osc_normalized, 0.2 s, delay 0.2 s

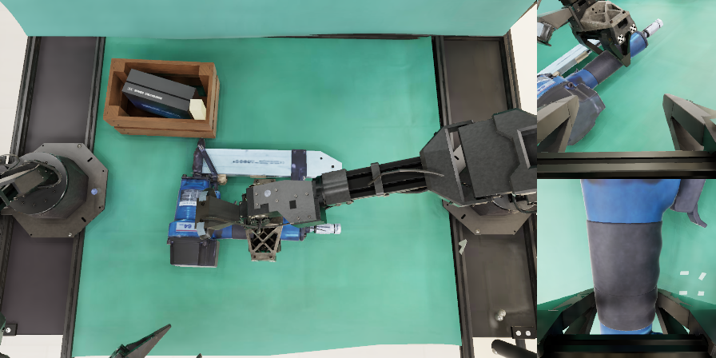R -85 16 38, -12 -6 -99, 99 -3 -11, 50. L -287 162 149, 71 -68 -18, -70 -67 -25, 68. Camera -132 21 781, 20 -1 -98, -1 -100 1

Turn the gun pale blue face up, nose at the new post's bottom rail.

[-0.001, 0.000, 0.004, 0.000, 0.000, 0.000, 0.77, 0.000, 0.000, 0.000, 0.000, 0.000, 0.000, -0.99]
